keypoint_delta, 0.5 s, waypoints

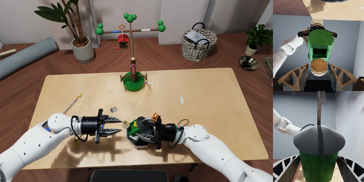R 2 784 357, -96 -26 5, 5 2 100, 56. L -69 750 356, 100 1 1, -1 5 100, 33. Camera 974, -1 82 57, 100 1 0

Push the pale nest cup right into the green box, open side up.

R500500500502501540498500460 L501508505501491461499496526
